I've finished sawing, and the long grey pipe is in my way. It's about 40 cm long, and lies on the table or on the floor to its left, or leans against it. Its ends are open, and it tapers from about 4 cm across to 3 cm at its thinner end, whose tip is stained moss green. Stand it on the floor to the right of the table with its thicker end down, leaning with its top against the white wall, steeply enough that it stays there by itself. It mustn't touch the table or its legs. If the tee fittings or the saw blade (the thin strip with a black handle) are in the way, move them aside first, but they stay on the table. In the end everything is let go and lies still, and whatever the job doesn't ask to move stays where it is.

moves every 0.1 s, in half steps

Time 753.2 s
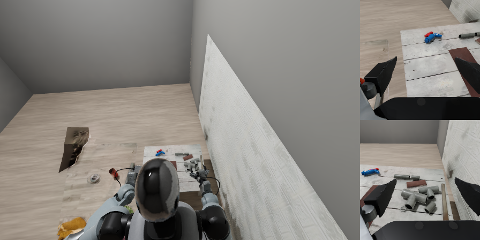C547 R528779389482525595598503518092e563756230 L426778385511557581599501486093e361741252

L497506503500506506500
L496512507501512511500
L489524511503518519492e445434541
L484530512504522524492e438420552
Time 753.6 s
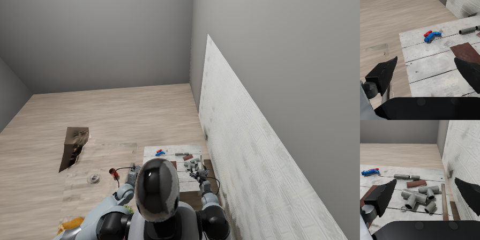C547 R528779389482525595598503518092e563756230 L426780387514557581597511476089e355734257

L478536513503526528490
L478536513503528528494
L476536512503528528493
L474536512503528528495
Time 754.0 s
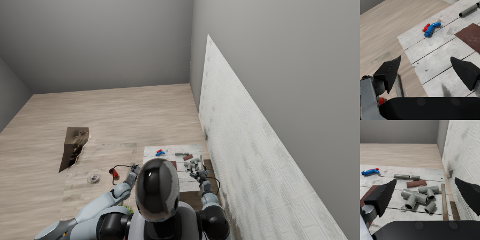C547 R528779389482525595598503518092e563756230 L423787389519558579586530458080e348722263

L472534511503528528493e479452532
L470534511503526528495e482456528
L471534509503526526493
L471536507503528526495
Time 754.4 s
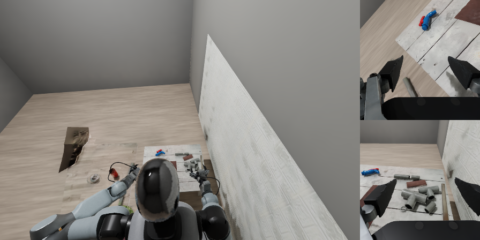C547 R528779389482525595598503518092e563756230 L419793390524560576568546443073e345714268

L467536508503528528500
L465536507501528525500
L465536505501528525500
L462536504503528526500
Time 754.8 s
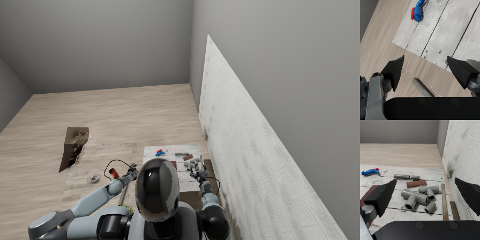C547 R528779389482525595598503518092e563756230 L414800391529563572545558432071e344711271

L464540503503528526500
L462542504501528525500
L464544503501528525500
L462544504501528525500
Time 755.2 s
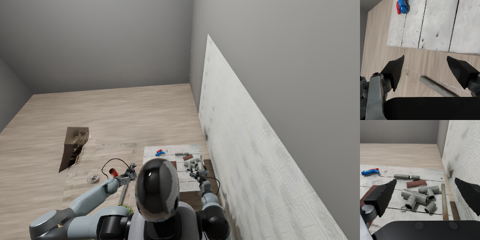C547 R528779389482525595598503518092e563756230 L408809391532567567517565426071e344712272

L465546501501528525500
L462544502501528525500
L465546501501528525500
L462546502501528525500
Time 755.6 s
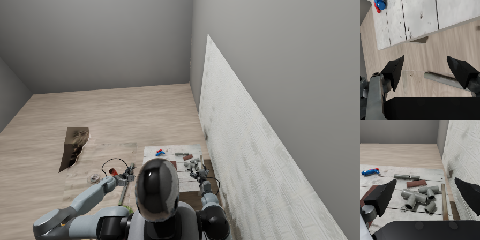C547 R528779389482525595598503518092e563756230 L402818390533572561489567426071e344715274

L463546500500528523500
L460546502500528523500
L460546502501528525500
L463546500499528525500
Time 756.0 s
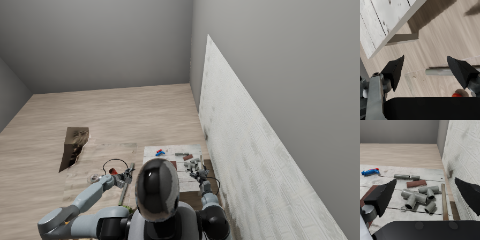C547 R528779389482525595598503518092e563756230 L395827390532578554462563432071e346720276

L465546501499530525500
L462546502499530525500
L463546500499528525500
L463546500499528525500
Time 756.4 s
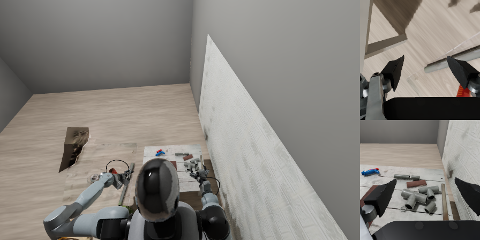C547 R528779389482525595598503518092e563756230 L388837389529583547437553444071e348724280

L465546501498528522500
L464544503498528522500
L462544504498530524500
L464546503498530524500
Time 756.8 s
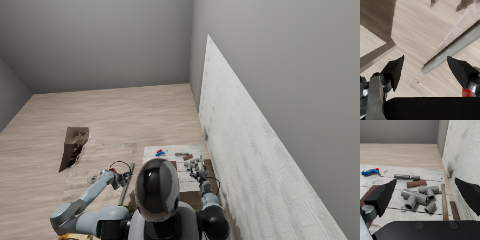C547 R528779389482525595598503518092e563756230 L381846389523589540418540460071e350729285

L464546503498528524500
L465546499496528524500
L466546501496530524500
L464546503496530524500
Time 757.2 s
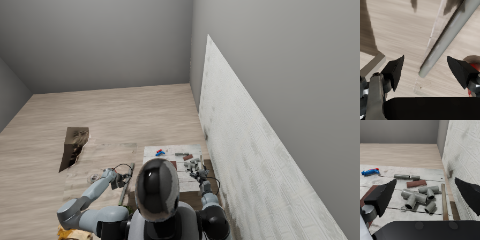C547 R528779389482525595598503518092e563756230 L374856389516593534405524479071e353732291

L465548501496528524500e513504545
L466544501496524522500e511500544
L477530500496518514500
L481526501497514510500
